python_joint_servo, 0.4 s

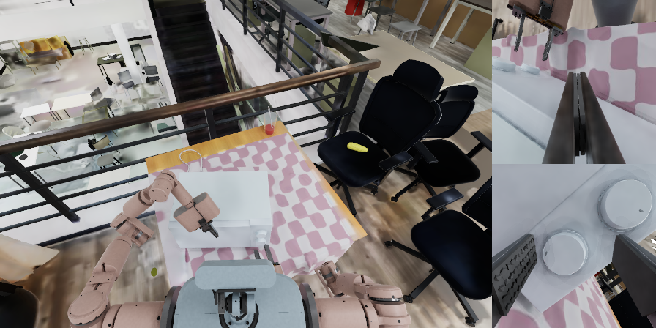R joints -71 93 -28 -87 -78 104 46, 318 -82 118, 97 22 14, 4 -63 77, 63. L joints -149 -82 141 -108 -85 103 70, 331 111 275, -26 -44 -86, -40 86 -32, 0. Camera -99 -31 1224, 65 1 -76, -1 -100 -2
right.servo_j([-1.238, 1.617, -0.482, -1.524, -1.355, 1.820, 0.801])
right.gripper.move(0.063)
left.servo_j([-2.607, -1.435, 2.457, -1.880, -1.476, 1.803, 1.221])
left.gripper.move(0.000)

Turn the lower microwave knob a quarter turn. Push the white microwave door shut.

finish()
